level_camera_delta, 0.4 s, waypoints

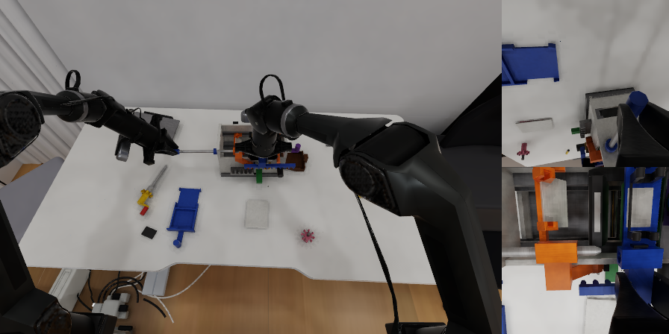R 31 571 398, 0 98 18, 100 0 1, 20. L -225 566 426, 48 87 13, -1 -15 99, 14. Camera 684, 0 84 54, 100 0 0

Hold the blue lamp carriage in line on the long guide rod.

R500500504499500499480 L500500500500500500486
